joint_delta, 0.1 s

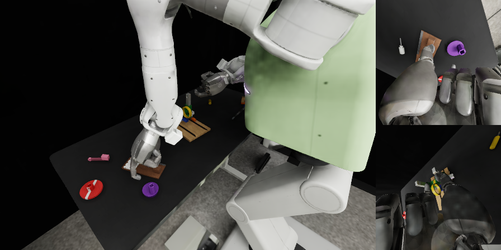R joints 30 -41 39 119 120 -4 30, 421 -50 212, 95 -3 -32, -1 -100 8, 28, tips -46 -77 197, -44 -113 197, -24 -79 96, -4 -83 91, 16 -88 80. L joints 124 -21 -94 107 29 -39 -24, 299 380 87, -18 -12 -98, -1 99 -12, 75, tips -54 53 200, -54 141 200, -25 76 99, -5 79 94, 14 82 85. Camera -67 610 564, 53 -62 -57, -76 -65 0

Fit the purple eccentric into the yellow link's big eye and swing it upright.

R500500500500500500500502t500500500i500500500 L474543455519465477525503t500500500i500500500r500500500
